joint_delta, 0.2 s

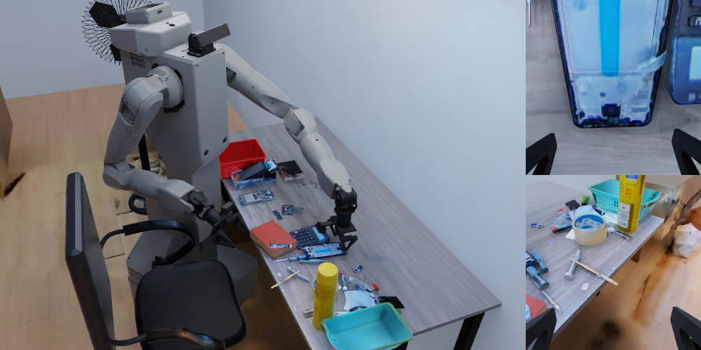R joints 32 -4 -3 127 -3 -25 0, 444 -250 150, 94 0 -35, 1 -100 3, 89. L joints 56 16 -70 -54 -34 -5 77, 700 59 42, 1 0 -100, -77 63 0, 89. Camera 1248 -1262 1309, -47 68 -56, 82 57 0

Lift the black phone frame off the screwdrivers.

R500500500500500500500499 L497494498511499496492499
